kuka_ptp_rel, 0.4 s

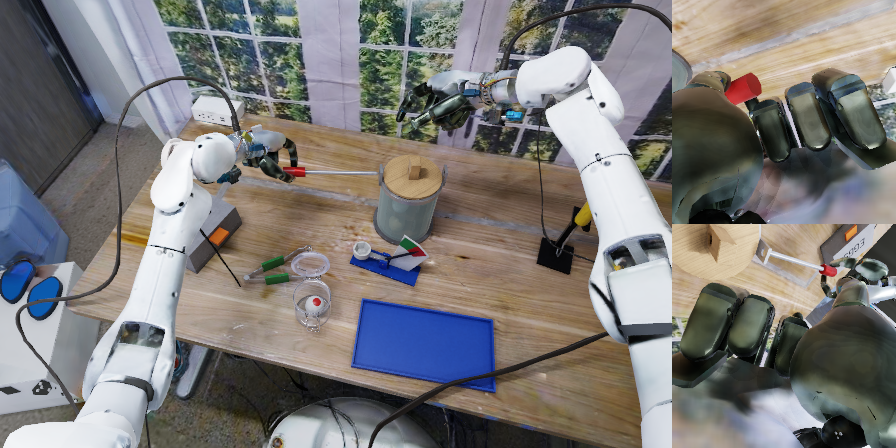R joints 13 -17 -43 -46 1 -5 59, 704 9 339, -39 64 -66, -92 -21 34, 52, tips -37 -136 243, -35 -200 244, -13 -141 144, 13 -141 142, 25 -150 134. L joints 32 22 2 -89 54 -4 -55, 682 240 183, 7 -35 -93, 98 22 -1, 18, tips -34 152 235, -35 184 235, -10 148 141, 10 148 135, 28 157 124. Camera 38 19 895, 59 11 -80, 19 -98 0

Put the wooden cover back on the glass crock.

R: GRIP(55.4)
L: PTP_REL {A1 -0.19, A2 -0.90, A3 0.94, A4 -0.41, A5 0.88, A6 1.10, A7 0.01}
L: GRIP(0.0)
